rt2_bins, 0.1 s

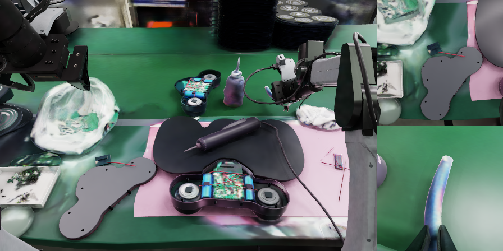R 605 -228 56, 68 23 -70, 30 -95 -2, 9. L 280 263 301, 46 0 -89, 0 -100 0, 98. Camera -116 13 541, 76 4 -64, 3 -100 -3

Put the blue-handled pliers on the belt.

0 135 132 123 128 129 130 255 128 128 128 128 128 128 0
